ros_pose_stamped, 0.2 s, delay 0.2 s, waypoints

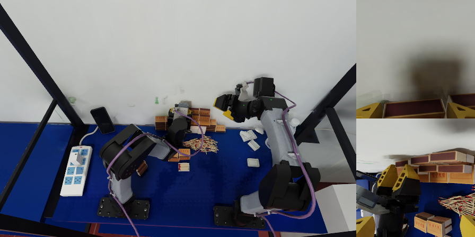R 357 -131 250, 42 65 -63, 2 -70 -71, 67. L 409 29 150, 99 -6 -14, -6 -100 -1, 49. Camera -133 26 881, 56 2 -83, 7 -100 3
right_pose: {position: {x: 0.3566, y: -0.1307, z: 0.2500}, orientation: {x: -0.900, y: 0.075, z: -0.200, w: 0.380}}
right_gripper: {position: 0.0668}
left_pose: {position: {x: 0.4089, y: 0.0290, z: 0.1500}, orientation: {x: 0.754, y: -0.028, z: 0.656, w: 0.018}}
left_gripper: {position: 0.0488}

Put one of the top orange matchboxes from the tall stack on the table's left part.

right_pose: {position: {x: 0.3567, y: -0.1306, z: 0.2496}, orientation: {x: -0.900, y: 0.073, z: -0.199, w: 0.380}}
right_gripper: {position: 0.0657}
left_pose: {position: {x: 0.4089, y: 0.0289, z: 0.1501}, orientation: {x: 0.757, y: -0.030, z: 0.652, w: 0.015}}
left_gripper: {position: 0.0458}
